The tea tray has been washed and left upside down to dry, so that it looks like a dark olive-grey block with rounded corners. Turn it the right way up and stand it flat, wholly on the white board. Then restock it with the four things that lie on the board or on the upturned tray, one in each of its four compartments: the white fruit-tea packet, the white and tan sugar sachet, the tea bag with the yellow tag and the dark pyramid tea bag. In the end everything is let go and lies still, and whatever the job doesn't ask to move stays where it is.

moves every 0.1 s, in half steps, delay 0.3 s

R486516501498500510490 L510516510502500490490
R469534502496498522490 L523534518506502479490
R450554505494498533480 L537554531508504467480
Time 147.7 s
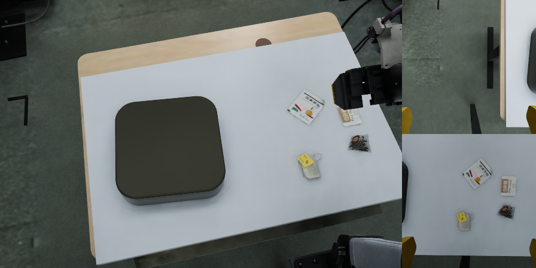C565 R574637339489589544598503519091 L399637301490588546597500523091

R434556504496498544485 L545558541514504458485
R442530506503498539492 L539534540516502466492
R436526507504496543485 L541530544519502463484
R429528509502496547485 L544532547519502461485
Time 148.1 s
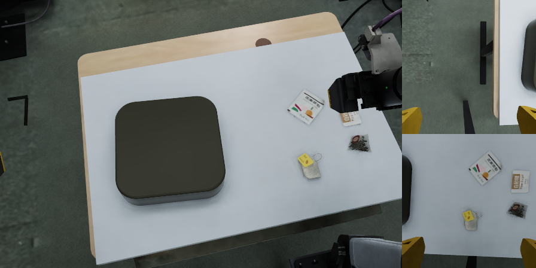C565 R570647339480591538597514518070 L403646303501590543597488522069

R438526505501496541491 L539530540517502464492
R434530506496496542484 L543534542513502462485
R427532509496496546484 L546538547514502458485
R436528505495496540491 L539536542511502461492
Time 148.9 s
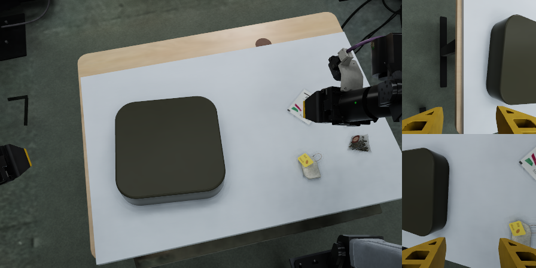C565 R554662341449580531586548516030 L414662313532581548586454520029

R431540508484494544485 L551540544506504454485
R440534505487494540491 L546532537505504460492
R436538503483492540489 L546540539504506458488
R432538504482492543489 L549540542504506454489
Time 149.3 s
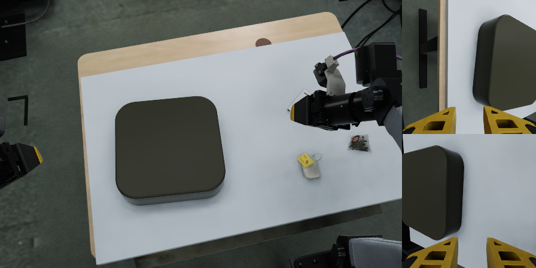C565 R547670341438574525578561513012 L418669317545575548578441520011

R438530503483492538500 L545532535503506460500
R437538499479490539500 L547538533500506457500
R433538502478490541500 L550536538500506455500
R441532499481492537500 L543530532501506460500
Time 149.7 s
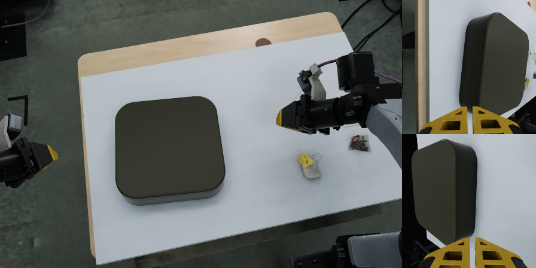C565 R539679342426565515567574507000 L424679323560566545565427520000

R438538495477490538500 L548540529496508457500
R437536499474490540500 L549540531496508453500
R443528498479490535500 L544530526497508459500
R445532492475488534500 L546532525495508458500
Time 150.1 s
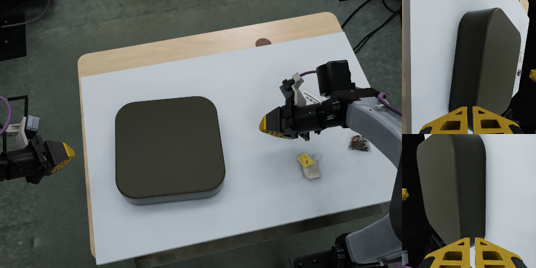C565 R531688343417556507556583501000 L430687328571556542552418521000

R447526490475488534500 L545526522497508459500
R448526493475488534500 L545528520495508460500
R461514493481490527500 L534516514496506467500
R466502496487494524500 L528506511501504474500
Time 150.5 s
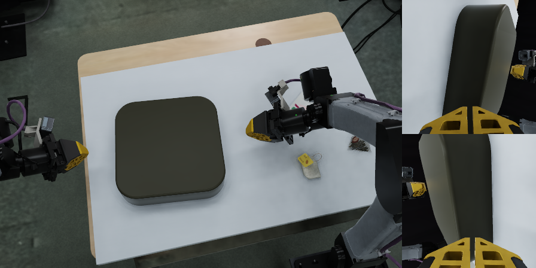C565 R525695344412547499547588494000 L434694331580547538541412523000

R468498496492494521500 L526502511502504478500
R469504494492494519500 L528508505501504482500
R474510487489494514500 L529514499497504483500
R478510486489494514500 L525514496495504483500
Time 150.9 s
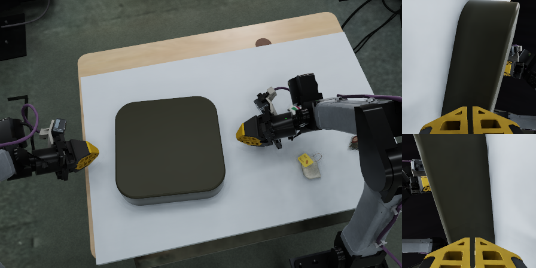C565 R520699344408539494540591489000 L438698334584539537532408524000

R481508484488494512500 L523512498495504483500
R481510482488494512500 L521512496497504483500
R481512480488494512500 L521512494497504485500
R483508481488494512500 L520510493497504485500
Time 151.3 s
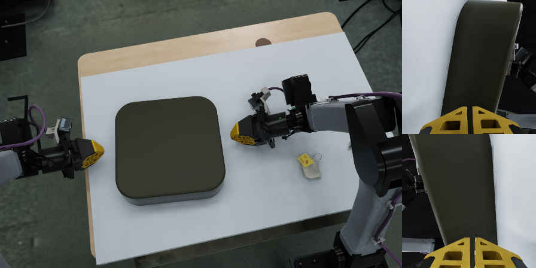C565 R517701345407537493537592488000 L441701335586537536529408524000

R487506481488494510500 L518506493496504487500
R491500482490494508500 L514502492496504487500
R493498480490494508500 L514500490496504489500
R493498480492494509500 L512500488496504489500
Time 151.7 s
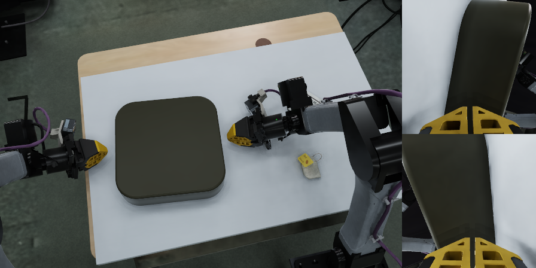C565 R516703345407535493536592487000 L442702335586536536528407524000

R493498480492494509500 L512500488496504489500
R495500483493496507500 L510502490496502491500
R496502487493496505500 L507502493497502493500
R499500494 L505500497
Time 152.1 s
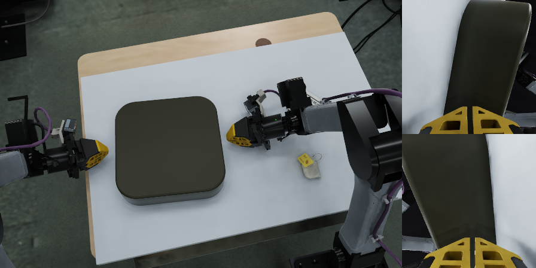C565 R515703344406533491534593486000 L443702335588533535526407525000

hold
hold
hold
hold
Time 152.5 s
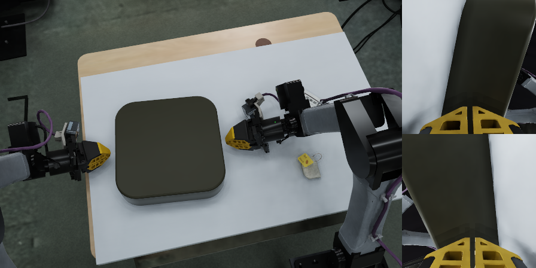C565 R515703342406531489532593484000 L444702334589531534524406526000

R488500500 L512500502
R474498499 L526500503
R466500498 L534500504
R464500499 L533496508
R470496499504500501500 L530484505504502499500
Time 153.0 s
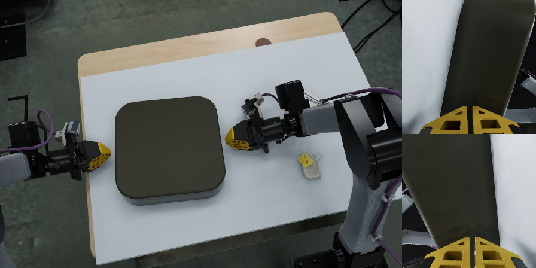C565 R512702341406530487532593484000 L446703333589531532523406526000

R465488490507494505500 L542478495505510495500
R462482483509488508500 L554474485504518491500
R458478474510484510500 L561470477504522489500
R458460474513482517500 L561450477509524481500
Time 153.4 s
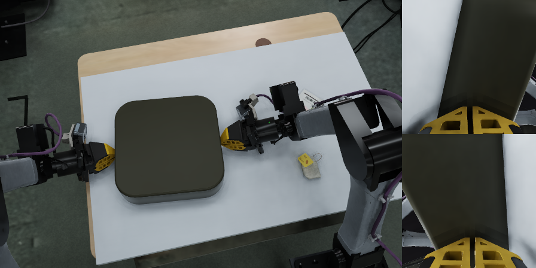C565 R511702342405530488532593482000 L447703334589530534521406528000

R458442474516480523500 L561432477515526476500
R471418460523482531500 L570406460525528474500
R486392445532486538500 L578380441536530470500
R483394448532484536500 L577382445534532472500
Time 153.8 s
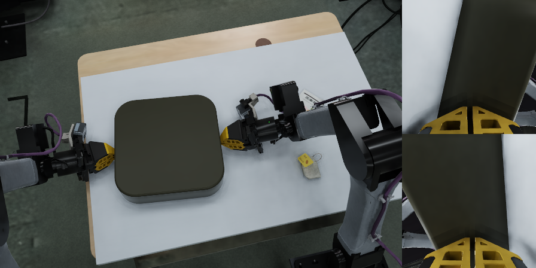C565 R511702342405530489531593482000 L447703334589530535521406528000

R475398471533482532500 L570390464533534476500
R469410494531480528500 L562410481530534481500
R468424488526480523500 L563426477524532482500
R468428484524480523500 L562430475521532484500
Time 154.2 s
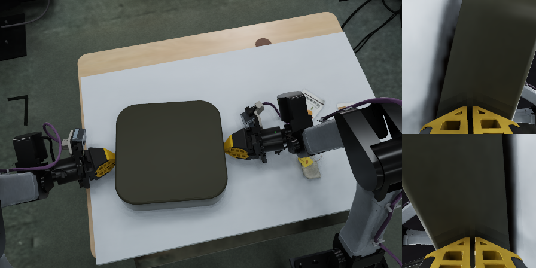C565 R513698337403524492525596484000 L449698330590524537516404523000

R468430484525480521500 L562432473521532486500
R469434482523480520500 L563436469519534485500
R469436480523480518500 L563436469519534485500
R469436480523480518500 L563436469519534485500
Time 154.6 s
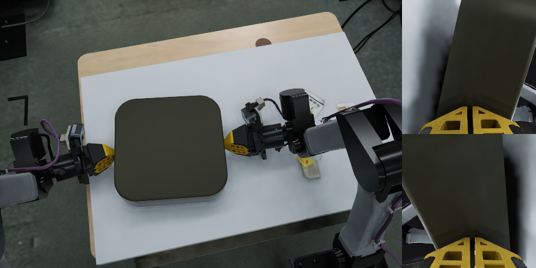C565 R513697338403522493523596485000 L449696331590522538515403521000

R469436480523480518500 L563436469519534485500
R469436480523480518500 L563436469519534485500
R487406461534484525500 L575404445533534486500
R507374440547490533500 L585374422548534484500
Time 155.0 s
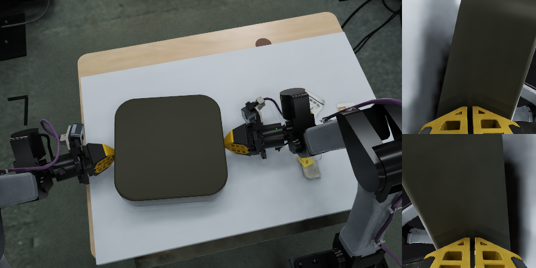C565 R513697338403522493523596485000 L449696331590522538515403521000

R504378446545490531500 L583378426545534486500
R505356452557490533500 L579354433557534490500
R506344454564490530500 L572342438566532494500
R503370452555488524500 L568366439556532496500
R498366455559488521500 L565364445559530499500
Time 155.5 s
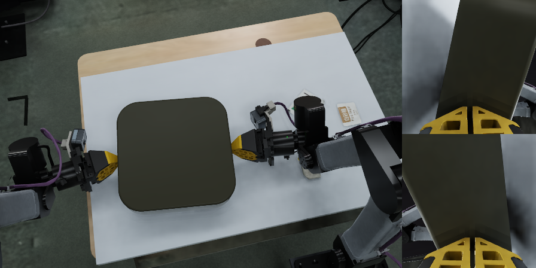C565 R517685332401514500514599497000 L454685324591515539513401507000

R495374458560488517500 L558366452560528503500
R493402460575486514500 L555392453575528512500
R490430464590484510500 L553418457590528520500
R485462469613482506500 L548450462610528532500
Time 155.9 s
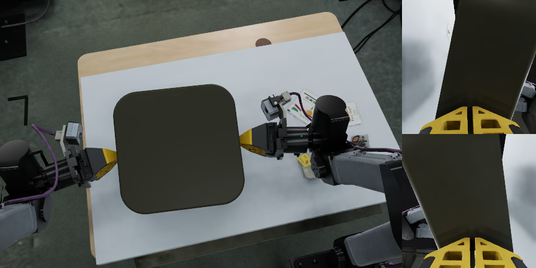C565 R520670329400507504508598516000 L456672321592508539514402488000

R485472473633482504500 L547462466629528540500
R485472473654482504500 L547462466648530547500
R485472473666482504500 L547462466659530551500
R485472473674482503500 L547462466667530553500
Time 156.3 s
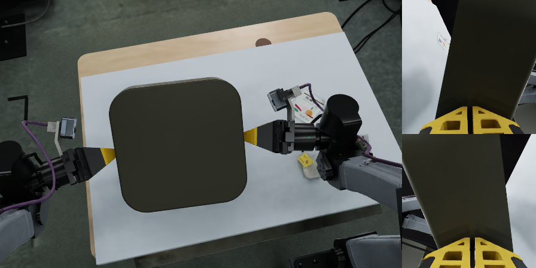C565 R520665328400505504506579561000 L457666320592506539528420446000

R485472473678482504500 L547462466671530556500
R485472473682482505500 L547462466675530556500
R485472473682482503500 L545462466677530557500
R483472472680482504500 L545462466673530556500
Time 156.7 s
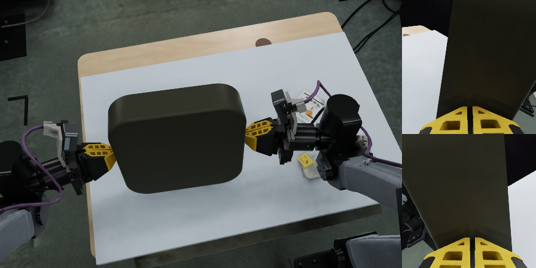C565 R520665328400505504505527596000 L457666320592506539539472412000

R483472470678482504500 L545462464671528556500
R483498470648482503500 L545486466642528546500
R483524470620482502500 L547512464615528537500
R481550472594482499500 L547538468590528531500
